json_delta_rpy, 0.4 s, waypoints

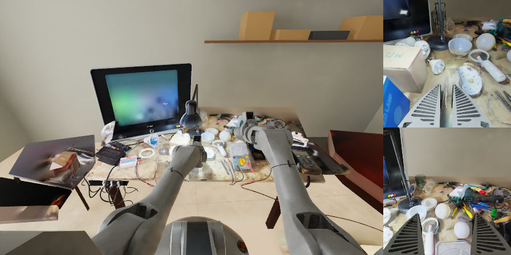R 511 -238 190, 89 -1 -45, -1 -100 1, 119. L 469 -17 45, 77 -9 -64, -12 -99 0, 26. Base. Camera -240 25 642, 86 -1 -50, -1 -100 0

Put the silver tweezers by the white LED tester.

{"right": {"position": {"x": 0.0, "y": 0.0, "z": 0.2}}, "left": {"position": {"x": 12.7, "y": -2.8, "z": -10.6}, "rotation": {"roll": -0.3, "pitch": 0.8, "yaw": -0.2}, "grip": 0.21}, "base": {"forward": -0.1, "left": 0.2, "turn_left": 0.0}}
